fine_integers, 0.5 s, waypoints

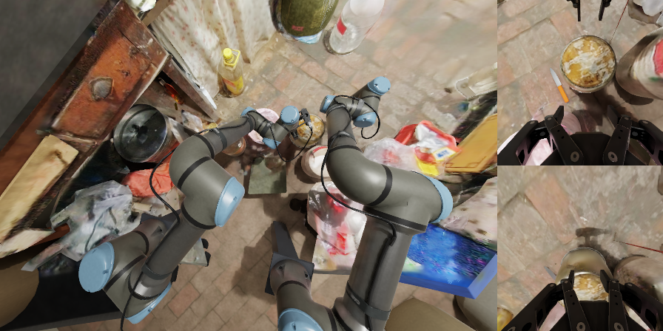R 803 -446 182, -10 15 -98, -84 -54 0, 56. L 683 -227 221, 14 -21 -97, -84 -54 0, 88. Camera 390 -126 1097, 2 13 -99, 22 -97 -12
80285,-44585,18249,-26703,14637,2516,5566,68349,-22700,22070,26405,-14366,3380,8759

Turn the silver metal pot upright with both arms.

80282,-44587,18234,-26688,14648,2525,5551,68035,-24977,16647,26406,-14373,3378,8760
